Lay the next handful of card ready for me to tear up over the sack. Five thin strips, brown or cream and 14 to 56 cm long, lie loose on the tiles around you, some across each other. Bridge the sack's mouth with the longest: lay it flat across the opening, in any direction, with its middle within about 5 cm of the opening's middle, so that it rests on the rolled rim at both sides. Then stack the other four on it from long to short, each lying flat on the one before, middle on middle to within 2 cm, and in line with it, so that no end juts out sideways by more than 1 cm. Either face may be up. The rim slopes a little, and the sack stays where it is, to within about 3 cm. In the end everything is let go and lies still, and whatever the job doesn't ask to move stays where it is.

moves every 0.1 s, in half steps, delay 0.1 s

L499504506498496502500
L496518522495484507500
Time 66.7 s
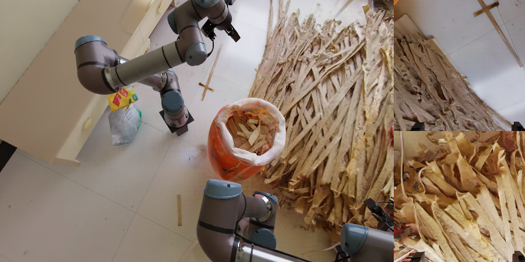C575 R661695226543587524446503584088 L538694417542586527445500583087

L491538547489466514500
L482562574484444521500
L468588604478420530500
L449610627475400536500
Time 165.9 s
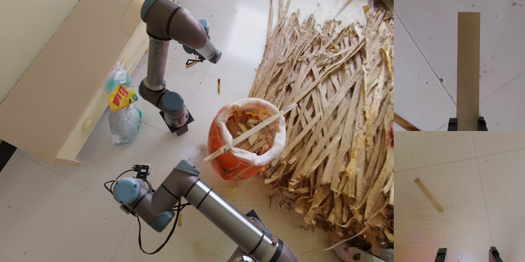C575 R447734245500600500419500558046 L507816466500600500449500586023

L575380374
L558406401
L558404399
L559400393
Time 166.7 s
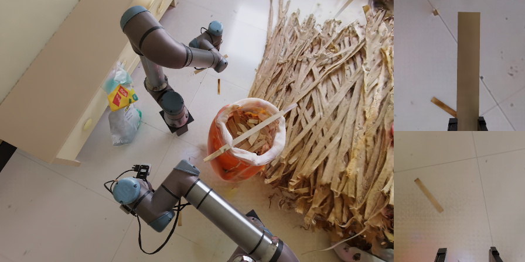C575 R447734245500600500419500558046 L523790439500600500449500586023

L553400392
L557390381
L564378370
L548402397
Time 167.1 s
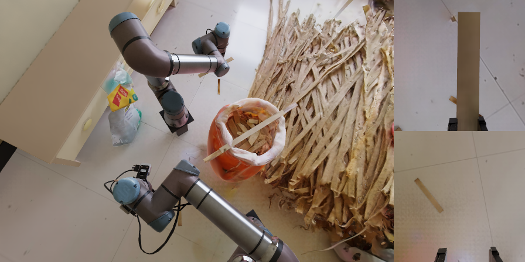C575 R447734245500600500419500558046 L530778426499600500449499586023

L549400395
L549396391
L553386380
L543408402
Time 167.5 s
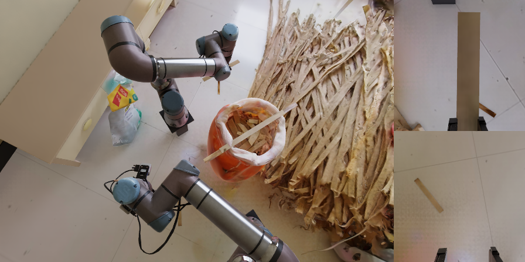C575 R447734245500600500419500558046 L536766413499600500449499586023

L542400396
L543396390
L548384379
L539406404
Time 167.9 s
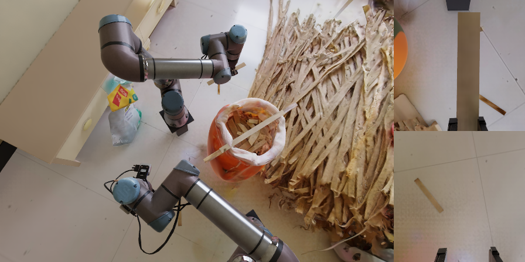C575 R447734245500600500419500558046 L542754400499600500449499586023

L540400398
L539394391
L544382378
L533404402
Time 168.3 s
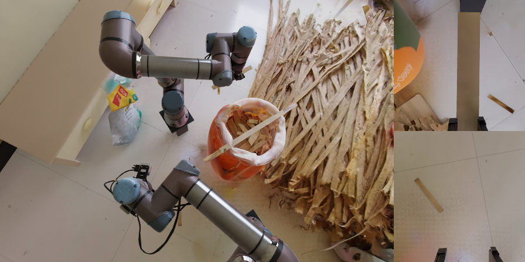C575 R447734245500600500419500558046 L547742388499600500449499586023

L534398397
L535392391
L536388387
L536388385
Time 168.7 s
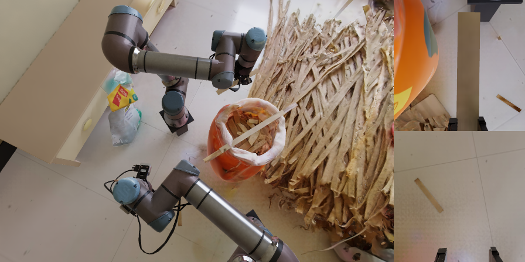C575 R447734245500600500419500558046 L551730375500600501449499586023

L527414413
L518442440
L509466465
L503482482
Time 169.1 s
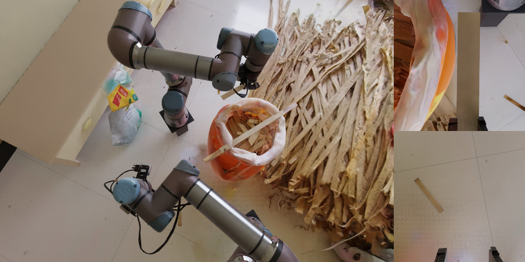C575 R447734245500600500419500558046 L555719364500600501449499586023

L502490492
L501494496
L500496498
hold
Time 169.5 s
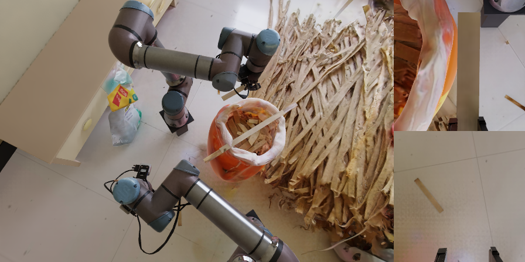C575 R447734245500600500419500558046 L555718362500600500449499586023

hold
L512500472498500502490
L538508399493498505490
L561518306488496510490
L570528218485496515490
L555524256487496514490
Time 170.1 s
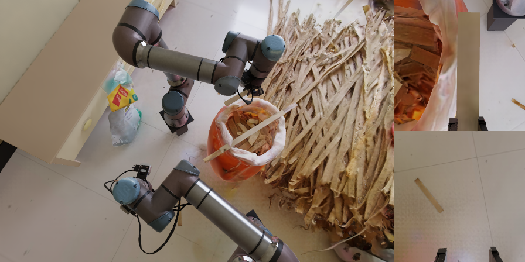C575 R447734245500600500419500558046 L559718352498600498448501585023

L536530238487496516490
L516526279491498515490
L506520338494498511490
L502514394497498507490
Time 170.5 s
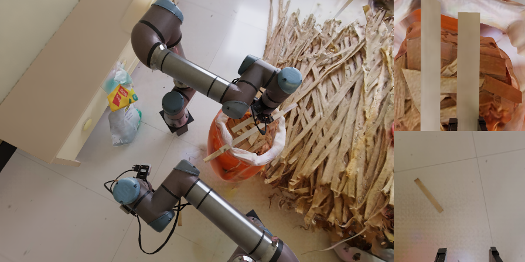C575 R447734245500600500419500558046 L565721321492599492447502585023

L499508443
L499504471
L500502488
L501500494
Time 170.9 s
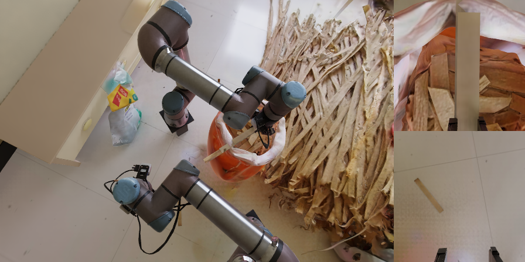C575 R447734245500600500419500558046 L565723312489599491446501584023

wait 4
L500504500
L500506500
L500506500
L498510500
L498508500
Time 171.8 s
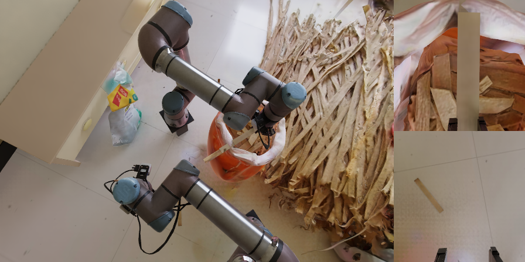C575 R447734245500600500419500558046 L565723311489599491446502584023

L498508500
L498508500
L498510502
L498510502
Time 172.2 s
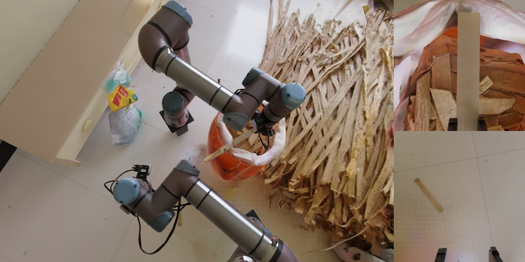C575 R447734245500600500419500558046 L565724311489599491446502584023

L498508502
L498508500
L498508500
L498506500
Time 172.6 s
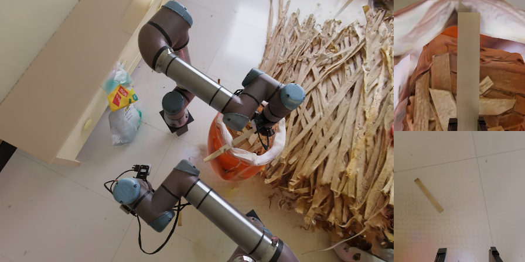C575 R447734245500600500419500558046 L565725311489599491446502584023

L498504502
hold
hold
L500502502500500500523
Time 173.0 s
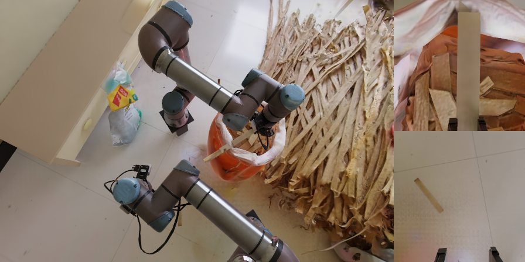C575 R447734245500600500419500558046 L565725311489599491446501584023

L500502502500500500523
L500500502500500500523
L500500500500500500523
L500488502500500500520
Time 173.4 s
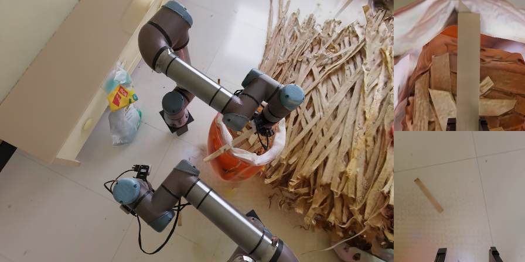C575 R447734245500600500419500558046 L565725311489599491446501584034

L502476502
L500448520
L499424536
L496404564500490498500
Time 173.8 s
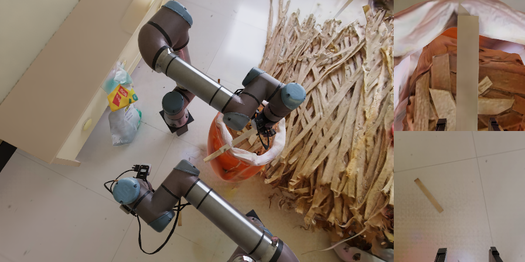C575 R447734245500600500419500558046 L565723312489599491446501584045

L494390586502480498500
L492388596505472497500
L491390600505466497500
L492418576505472497500
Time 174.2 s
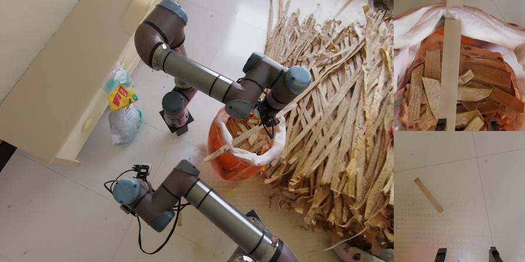C575 R447734245500600500419500558046 L564711320490599491441501581045

L494444552502480498500
L496468530502488498500
L499484516
L498492508
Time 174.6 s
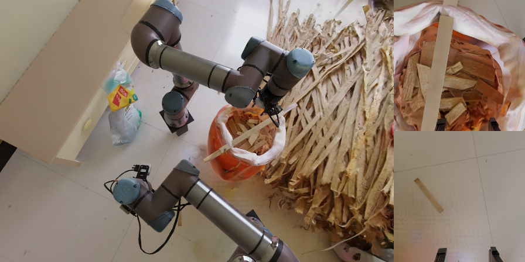C575 R447734245500600500419500558046 L564703327492599492433500575045

L499496504
L499496504
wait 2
L505508517
L519536563500498498500
L531578628501496494500
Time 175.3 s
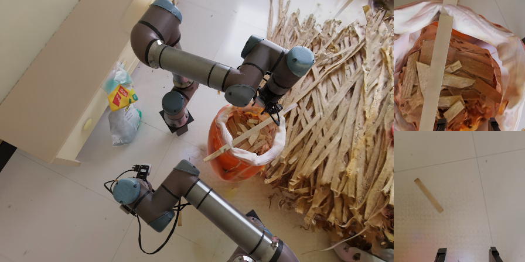C575 R447734245500600500419500558046 L564702329492599492433500574045

L532626704504492491500
L525612680503492493500
L505640729506490491500
L497606675505494495500
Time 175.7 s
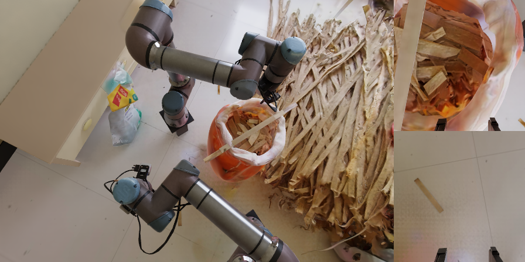C575 R447734245500600500419500558046 L568714347495600493431502572045

L470634718507492493500
L439652745509490494500
L441626703507492495500
L415634710509492496500
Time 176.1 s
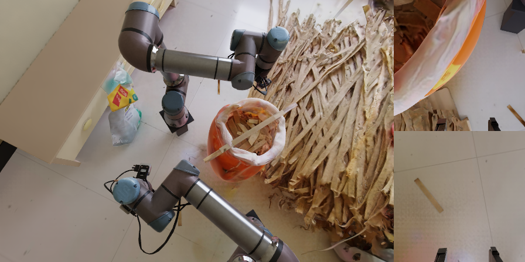C575 R447734245500600500419500558046 L566729373498600495428502570045

L403624687509492498500
L410604654509494498500
L430574609506496499500
L455546565
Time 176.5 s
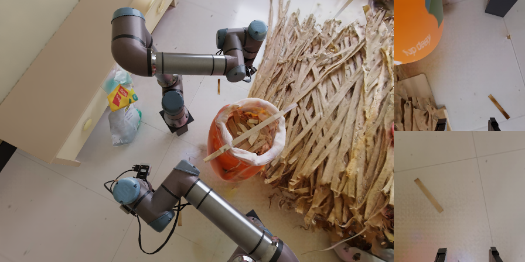C575 R447734245500600500419500558046 L556744395500600499426501567045

L473524534
L487512516
L492506509
L497504504
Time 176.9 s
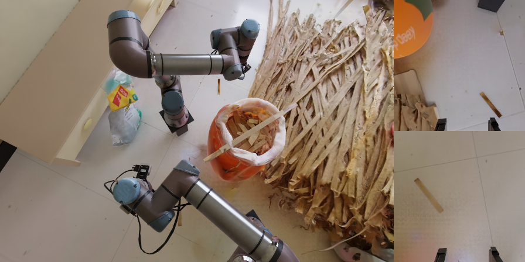C575 R447734245500600500419500558046 L552748401500600500426500567045

L498502502
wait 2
R498506502
R489524504500498500500
R478554510500494500500
R465592514500490500500
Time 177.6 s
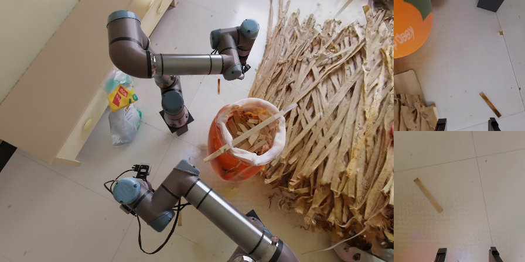C575 R447735246500600500418500558046 L551748401500600500426500567045

R452632515500484500500
R444670514500480500500
R441706509500476500500
R443738501500472500500
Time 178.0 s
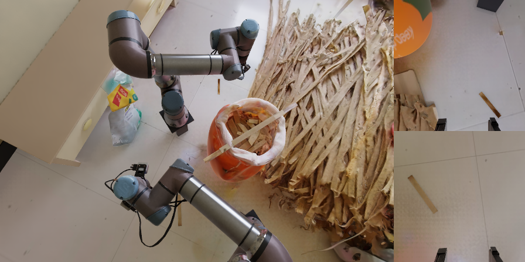C575 R441749248500600500415500553046 L551748402500600500426500567045

R451766491500470500500
R466710487500476500500
R478724477500474500500
R491738464500472500500
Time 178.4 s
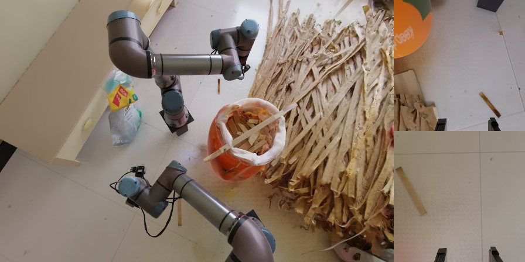C575 R435777248500600500410500543046 L551748402500600500426500567045

R504766448500468500500
R509714455500474500500
R523724441500472500500
R540728428500470500500
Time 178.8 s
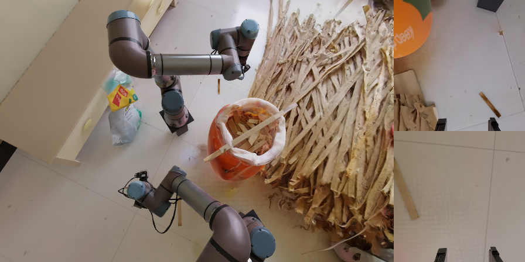C575 R434805243500600500405500533046 L551748402500600500426500567045

R559742414500468500500
R553690427500474500500
R569686417500472500500
R580678411500472500500
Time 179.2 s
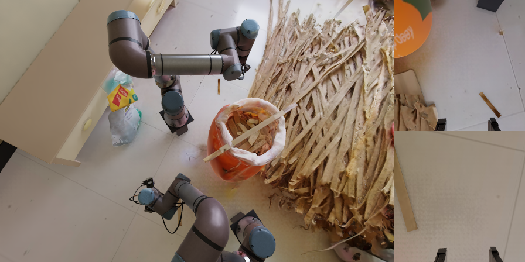C575 R440832235499600500402499521046 L551748402500600500426500567045

R596680400500470500500
R608674394500468500500
R614656394500470498500
R613634399500472498500
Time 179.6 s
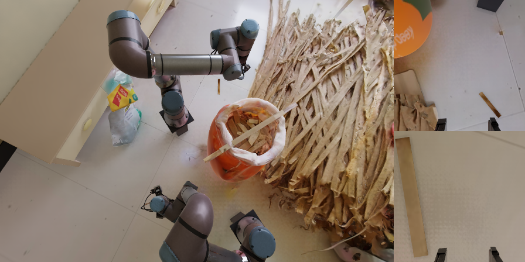C575 R450853224499600500400499509046 L551748402500600500426500567045

R607610408500474498500
R594586422500478500500
R577566437500482500500
R558544454500488500500
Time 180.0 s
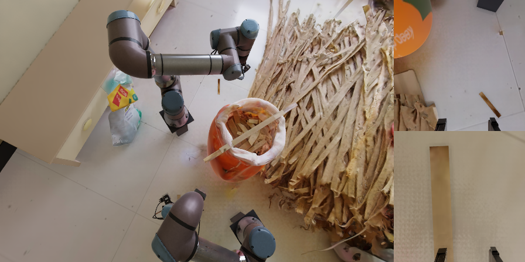C575 R463867213500600500400500498046 L551748402500600500426500567045

R536528470500492500500
R522516482
R512508490
R507504493
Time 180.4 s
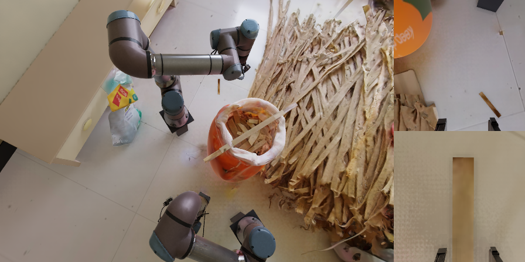C575 R468872209500600500400500494046 L551748402500600500426500567045

R505502497
R503502496
hold
hold
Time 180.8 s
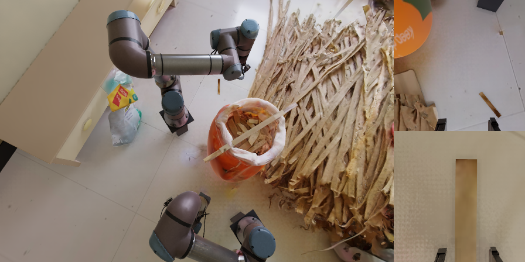C575 R469872208500600500400500494046 L551748402500600500426500567045

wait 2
R500502498500500500493
R502504498500500500493
R502504498500500500493
R502506498
R502506498500500500493
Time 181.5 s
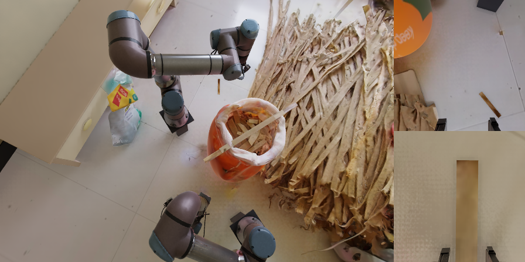C575 R469872208500600500400500494039 L551748402500600500426500567045

R503506496500500500493
R500508498500500500493
R500506498
R500506498
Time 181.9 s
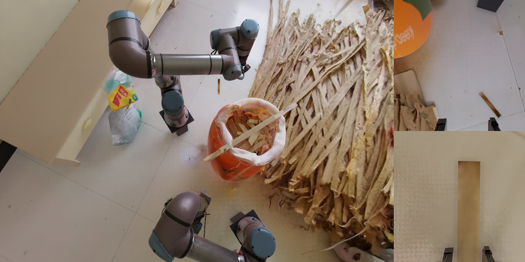C575 R469873207500600500400500494032 L551748402500600500426500567045

hold
hold
hold
hold
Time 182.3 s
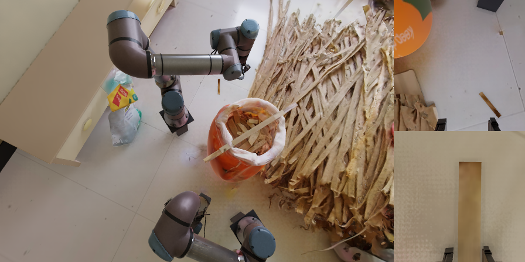C575 R469874207500600500400500494032 L551748402500600500426500567045

hold
hold
hold
R498502498
hold
hold
hold
hold
hold
R500500498
R501500496
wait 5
R502496498
R502494498
R502494498
R500496500
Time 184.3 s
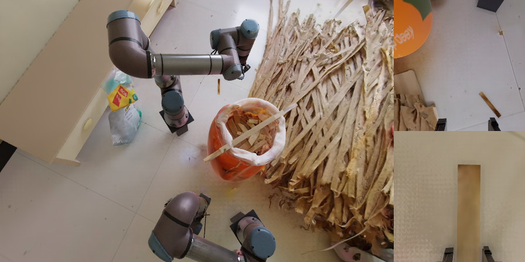C575 R469874206500600500400500494032 L551748402500600500426500567045

hold
R498500502
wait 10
R500500500500500500493
R500500500500500500493
R500500500500500500487
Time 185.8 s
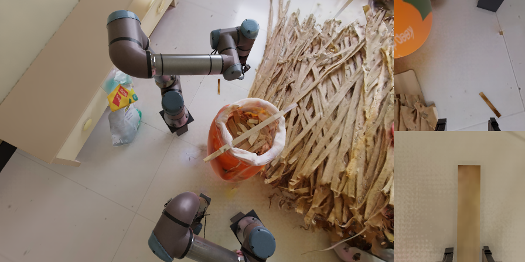C575 R469874206500600500400500494032 L551748402500600500426500567045

R500500500500500500487
R500500500500498500475
R500500500500498500475
R500500500500498500477
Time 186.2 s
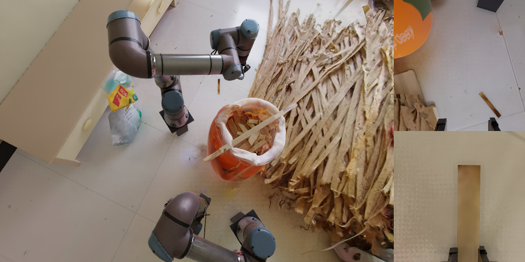C575 R469874206500600500400500494023 L551748402500600500426500567045

R500500500500500500477
R500500500500500500477
hold
R500482502
R500464502
R500428508
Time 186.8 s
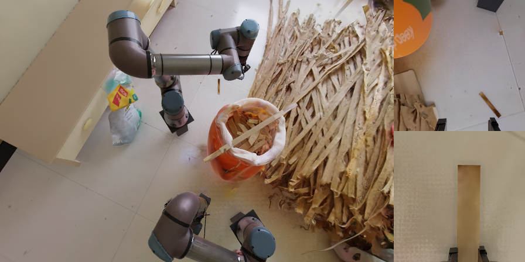C575 R469873206500600500400500493023 L551748402500600500426500567045

R501396515
R503364525500506500490
R506342534500512500490
R511328541500522500490
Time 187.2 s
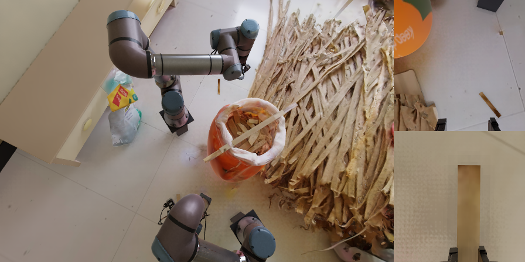C575 R469862208500600500400500494023 L551748402500600500426500567045

R511320547500530500490
R511360537500526500490
R513360539500530500490
R514356541500534500490
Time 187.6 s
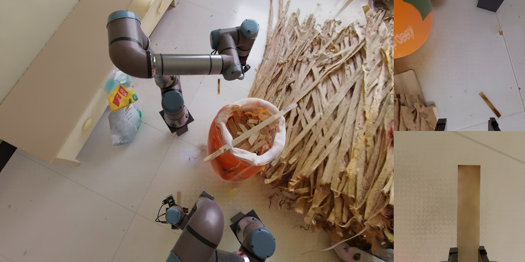C575 R470843213500600500400500503023 L551748402500600500426500567045

R518342546500538500490
R519328550500542500490
R517366540500532500490
R519362540500532500490
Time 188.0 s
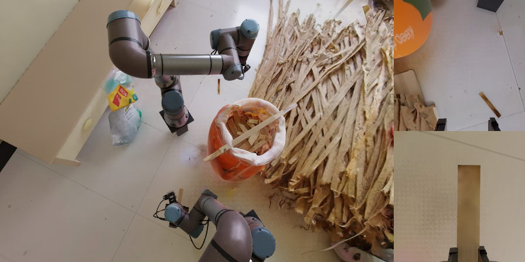C575 R472825218500600500402500518023 L551748402500600500426500567045

R521356541500534500490
R522342547500538500490
R525328550500540500490
R519364538500532500490
